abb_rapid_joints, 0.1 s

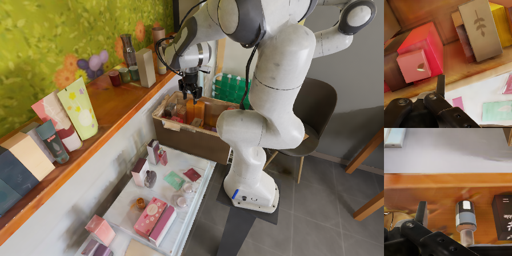R joints -5 -63 -6 -160 -3 127 -8, 353 -362 590, 51 -2 -86, 1 100 -1, 88. L joints 103 7 -142 -142 9 134 -116, 354 25 353, -2 5 -100, -94 35 4, 68. Camera 15 787 932, 29 -67 -68, -92 -39 0
T_ROB_R: MoveAbsJ [-4.8,-63.4,-5.8,-159.7,-3.1,127.3,-8.5], vmax, fine, tool0;
T_ROB_R: g_MoveTo 87.6;
T_ROB_L: MoveAbsJ [103.1,7.2,-141.9,-141.9,9.0,134.1,-116.4], vmax, fine, tool0;
T_ROB_L: g_MoveTo 68.4;

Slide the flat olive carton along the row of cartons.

T_ROB_L: MoveAbsJ [101.5,4.1,-141.1,-146.3,5.1,142.7,-120.6], vmax, fine, tool0;
T_ROB_L: g_MoveTo 68.3;
